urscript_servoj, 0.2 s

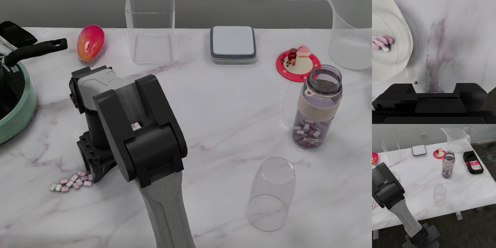R joints 10 114 78 -55 0 88, 342 106 14, -2 0 -100, -98 -22 2, 34. Camera -285 103 941, 59 -19 -79, -31 -95 0
servoj([0.1787, 1.9952, 1.3651, -0.9593, 0.0018, 1.5286])
rq_move(139)

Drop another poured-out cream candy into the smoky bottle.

servoj([0.1999, 1.9954, 1.3696, -0.9636, 0.0017, 1.5352])
rq_move(137)
